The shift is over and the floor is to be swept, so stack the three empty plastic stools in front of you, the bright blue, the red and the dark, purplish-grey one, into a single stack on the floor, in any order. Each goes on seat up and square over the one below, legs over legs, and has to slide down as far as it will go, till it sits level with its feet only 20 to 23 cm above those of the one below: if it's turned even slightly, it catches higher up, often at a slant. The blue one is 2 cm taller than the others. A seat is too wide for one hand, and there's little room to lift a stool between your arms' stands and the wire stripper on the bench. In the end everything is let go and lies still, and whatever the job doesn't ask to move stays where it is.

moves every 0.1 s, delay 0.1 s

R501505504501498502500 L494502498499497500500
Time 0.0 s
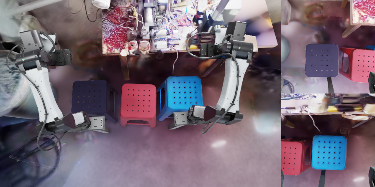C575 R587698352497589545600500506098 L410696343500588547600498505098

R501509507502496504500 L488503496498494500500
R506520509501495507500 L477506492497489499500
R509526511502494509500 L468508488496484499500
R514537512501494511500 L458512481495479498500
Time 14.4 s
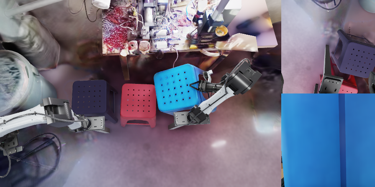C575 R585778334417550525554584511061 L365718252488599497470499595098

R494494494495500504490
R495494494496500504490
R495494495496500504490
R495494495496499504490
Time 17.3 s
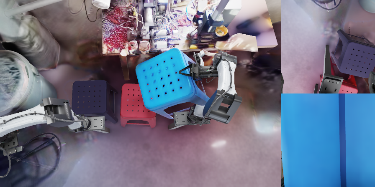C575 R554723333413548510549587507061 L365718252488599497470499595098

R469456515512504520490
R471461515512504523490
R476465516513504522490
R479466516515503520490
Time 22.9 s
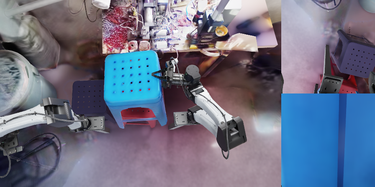C575 R518716327401508513507599491061 L365718252488599497470499595098

R500490502506501503490
R500491501506501503490
R500491501506501503490
R500491502506501502490
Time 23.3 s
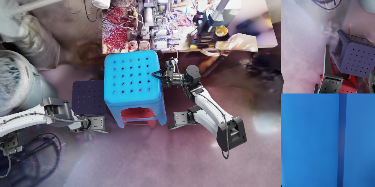C575 R518716326401508513507599492061 L365718252488599497470499595098

R500492502505501502490
R500493502505501502490
R500493503505501502490
R500493503505501502490
R500493502505501502490
R500493502505501502490
R500493502505501502490
R500493502505501502490
R500493502505501502490
R500493502505500502490
R500493501505500502490
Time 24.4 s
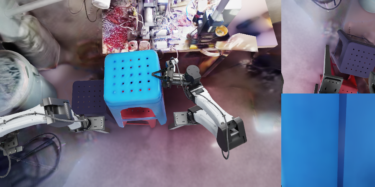C575 R518716327401508513507599492061 L365718252488599497470499595098

R500493501505500502490
R499493500504500502490
R496491501508503500490
R492488501512507499490
R486477498518510499490
R482465495522511501490
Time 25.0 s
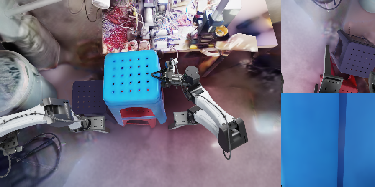C575 R515716325402510517510599498061 L365718252488599497470499595098

R478453498523514505490
R475443503524517509490
R471441510520521515490
R468440516516524520490
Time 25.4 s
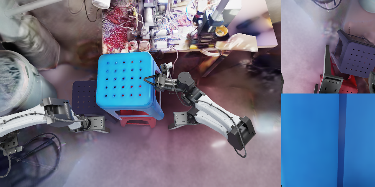C575 R504713319404512524515598509061 L365718252488599497470499595098

R478443520514521521490
R477443521511520524490
R474437518509517528490
R480429517511515530490
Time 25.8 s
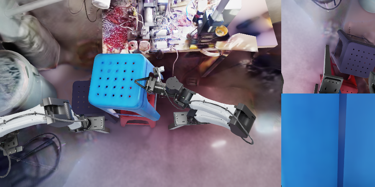C575 R496719321408519534522597506061 L365718252488599497470499595098

R490420513513510532490
R500413510514507533490
R501411509515506533490
R501414508515505531490
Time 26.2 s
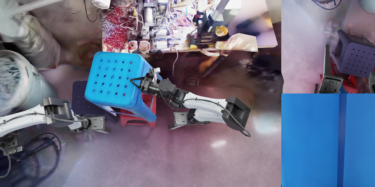C575 R493719322409516538520598505061 L365718252488599497470499595098

R502420506514505529490
R502425504513504527490
R488433501510504528490
R488439499509502527490
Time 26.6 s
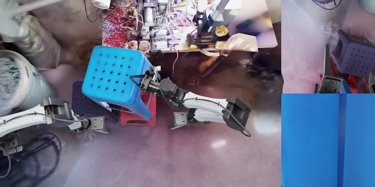C575 R492714324410512543516598507061 L365718252488599497470499595098

R475444496509499528490
R469448495508497528490
R460449494508495529490
R470445494508496529490
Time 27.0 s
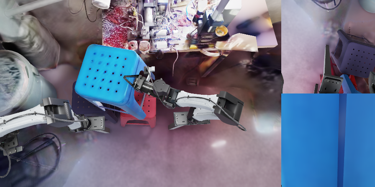C575 R479717323409511541514599506061 L365718252488599497470499595098

R472441496510494530490
R471437499511493532490
R463435501512492533490
R474435499512493532490
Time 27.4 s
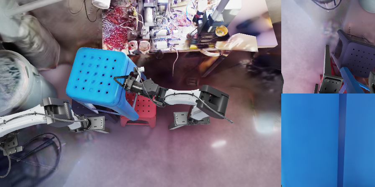C575 R468719325408508538511599506061 L365718252488599497470499595098

R477436500512491531490
R477438504513490531490
R469441507513488530490
R468446509512488529490
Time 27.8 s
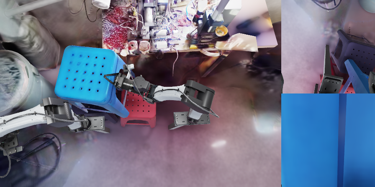C575 R456718328405501531504600508061 L365718252488599497470499595098

R471449507511489528490
R471451505510489527490
R484449499510491526490
R485454495509490526490
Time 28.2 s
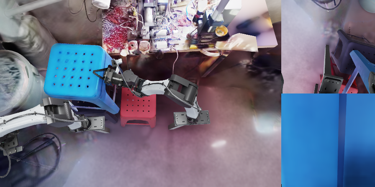C575 R442720333403498525499600507061 L365718252488599497470499595098

R484459493509490526490
R476464495508489526490
R480472494508491525490
R485478493507492523490
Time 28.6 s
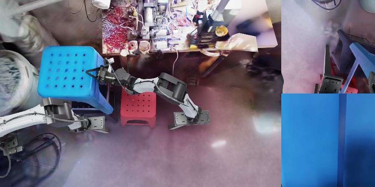C575 R432726334402496518496600504061 L365718252488599497470499595098

R496472492508494523490
R504476493509496522490
R510478493510497523490
R510481493510497523490
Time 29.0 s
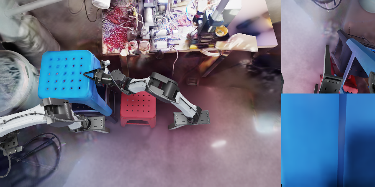C575 R428740335401499516499600502061 L365718252488599497470499595098

R511485493510497523490
R511473493510497523490
R510474493510497523490
R509474494510497524490
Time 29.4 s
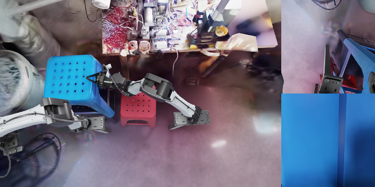C575 R429751335401502516502600500061 L365718252488599497470499595098

R509463494511498525490
R510469494511498525490
R511475494511498524490
R511485494512498524490
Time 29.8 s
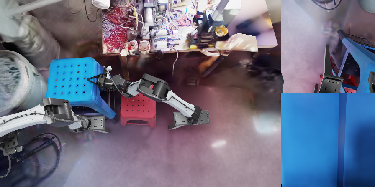C575 R428759335401502516502600500061 L365718252488599497470499595098

R513492493513498524490
R515494492514498522490
R516495492514498521490
R517485492514499521490
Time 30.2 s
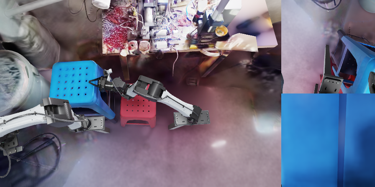C575 R427771335401501515501600500061 L365718252488599497470499595098

R517491493513499518490
R517497493513499516490
R518495494512499515490
R519503493512499514490
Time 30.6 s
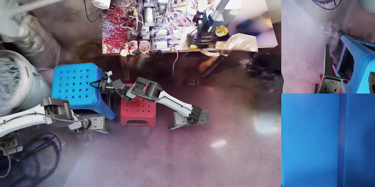C575 R426778334401501513501600501061 L365718252488599497470499595098

R520510494511499513490
R519518496510500512490
R520522497510500511490
R521520497510501510490
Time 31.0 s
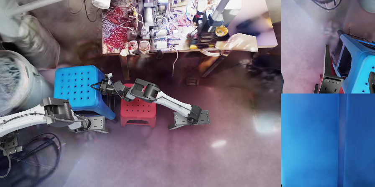C575 R426786333401500512500600502061 L365718252488599497470499595098

R521519498509501510490
R520520498507501509490
R518522497507501507490
R518523495506501506490
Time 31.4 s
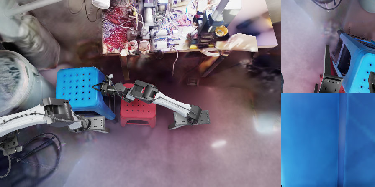C575 R425793335401498512498600501061 L365718252488599497470499595098

R519520495506502505490
R519522495505502503490
R519522495504502502490
R518524494504501502490
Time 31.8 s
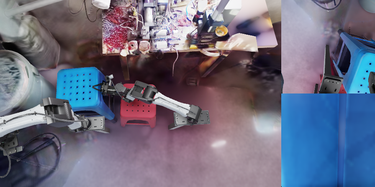C575 R425795335401497512497600501061 L365718252488599497470499595098

R518526494504501501490
R518527494503501500490
R518528494
R517529493502501499490
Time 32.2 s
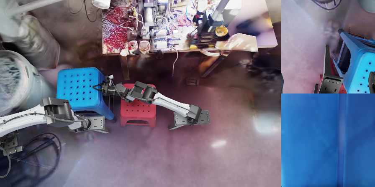C575 R425797335401495512496600501061 L365718252488599497470499595098

R517529493
R518527493
R518525493502501498490
R518525493502501498490
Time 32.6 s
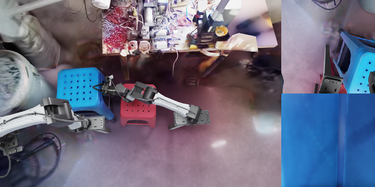C575 R425797336401495512495600501061 L365718252488599497470499595098

R518525493502501498490
R518526492502501498490
R518525493502501498490
R518524493
R518524493502501498490
R517524493502501498490
R517524493502501498490
R517524493502501498490
R517524493502501498490
R517524493502501498490
R517524493502501498490
R517524493502501498490
R500500500500500500490
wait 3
R501502500500500500538
R501502500500500500538
R501504499500500499532
R504519498497500494500
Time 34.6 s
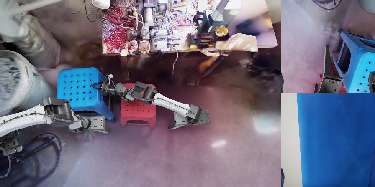C575 R424793336401489512489599503098 L365718252488599497470499595098

R504519498497500493500
R504519498497500494500
R504519498497500494500
R507517497499499493500
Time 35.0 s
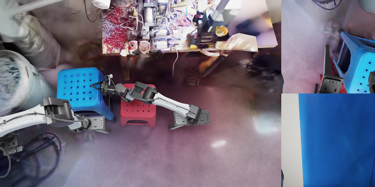C575 R424793336401489513489599503098 L365718252488599497470499595098

R510514497500498493500
R516513497500498490500
R518510500500498488500
R522508501500497485500
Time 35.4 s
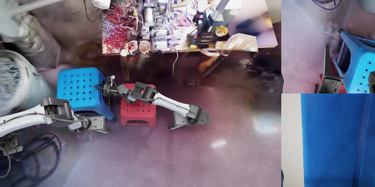C575 R429794334401491513492600505098 L365718252488599497470499595098

R525509504500497484500
R531514504499497482500
R534513502499496482500
R543517499499493480500
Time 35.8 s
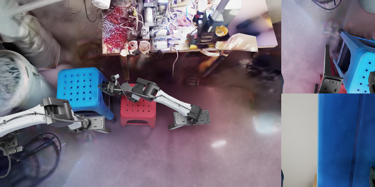C575 R439792336401502513503600506098 L365718252488599497470499595098

R552522496499490478500
R566532496498487477500
R575540495496484476500
R581547492494482477500
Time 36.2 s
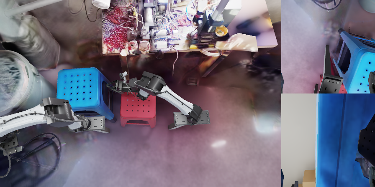C575 R461794339402518506519598510098 L365718252488599497470499595098

R583549488493480478500
R583550482491479481500
R584550477489479483500
R584549472488480486500
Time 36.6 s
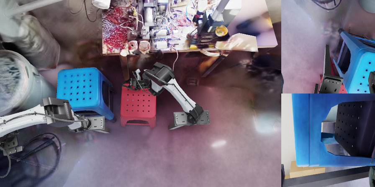C575 R486804342405532496531594513098 L365718252488599497470499595098

R585548467486482488500
R583547460484484491500
R581546454482487493500
R575544446480489494500
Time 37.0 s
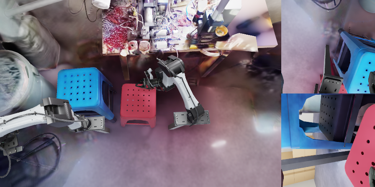C575 R509813343408538491536591518098 L365718252488599497470499595098

R571542439478491496500
R562536436477493498500
R556530437477496500500
R548523437477497501500
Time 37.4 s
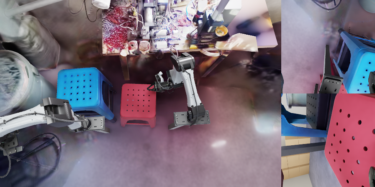C575 R526824339410542489540590518098 L365718252488599497470499595098

R540517438476498502500
R531510442476499503500
R524505445477500504500
R517501450477501504500
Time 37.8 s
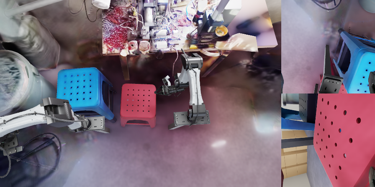C575 R538831336410542490540590519098 L365718252488599497470499595098

R512500455476502504500
R505497457476502504500
R501494459476502504500
R499492459476501504500
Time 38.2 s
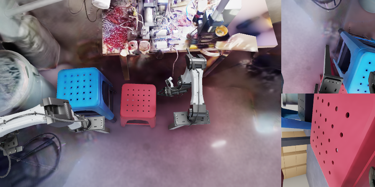C575 R540832335410542491540590519098 L365718252488599497470499595098

R498492459475501504500
R498492459475501504500
R498492460475502503500
R499492464477502503500
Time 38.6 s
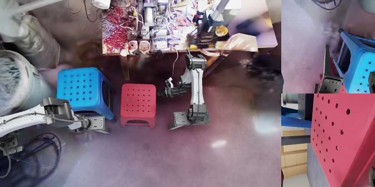C575 R540833332410541489539591516098 L365718252488599497470499595098

R499490472480502503500
R499490481483502503500
R498490486487501503500
R498492489489501502500
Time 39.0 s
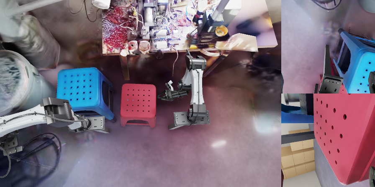C575 R540832327409538486538592506098 L365718252488599497470499595098

R499494491492500501500
R499496493494500500500
R500498495496500500500
R500499497
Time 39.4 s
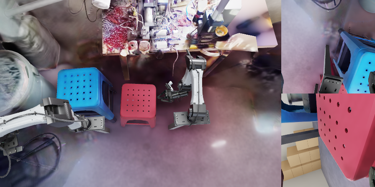C575 R540830325408536484537593500098 L365718252488599497470499595098

hold
hold
hold
hold
